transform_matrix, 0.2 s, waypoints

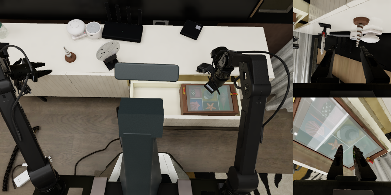R 394 -316 164, 1 0 -100, 68 -74 1, 22. L 432 434 262, 52 -61 -59, 69 71 -13, 49. Camera -5 -12 1069, 36 0 -93, 3 -100 1
right matrix: 0.737 0.676 0.011 0.394 0.676 -0.737 -0.003 -0.316 0.007 0.010 -1.000 0.164; gripper: 0.022
left matrix: -0.503 0.688 0.523 0.432 0.341 0.715 -0.611 0.434 -0.794 -0.129 -0.594 0.262; gripper: 0.049

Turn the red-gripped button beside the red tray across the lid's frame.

right matrix: 0.829 0.560 0.002 0.395 0.560 -0.829 -0.004 -0.285 0.000 0.004 -1.000 0.163
left matrix: -0.504 0.687 0.523 0.432 0.342 0.715 -0.610 0.434 -0.794 -0.129 -0.595 0.262; gripper: 0.050
